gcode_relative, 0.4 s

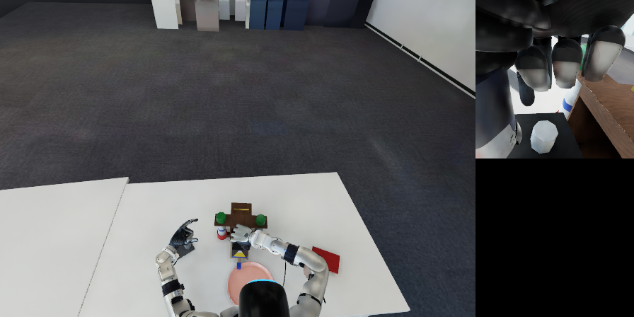R 319 29 143, 11 -5 -99, -45 -89 0, 27, tips -12 -78 125, -13 -117 124, -1 -82 78, 13 -84 73, 29 -89 66. L 347 195 199, 18 -88 44, 98 11 -18, 75, tips 12 41 135, 10 138 134, 20 80 82, 32 83 75, 44 86 63. Camera -127 66 1125, 68 -3 -73, -1 -100 3

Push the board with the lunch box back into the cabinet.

T1 G91 G1 X-31.6 Y-4.6 Z-27.5 A-4.2 B-6.7 C10.5 S32.0
T1 M100 (index) -0.2 -0.9 0.2
T2 G91 G1 X0.0 Y0.0 Z0.0 A0.0 B0.0 C0.0 S76.8
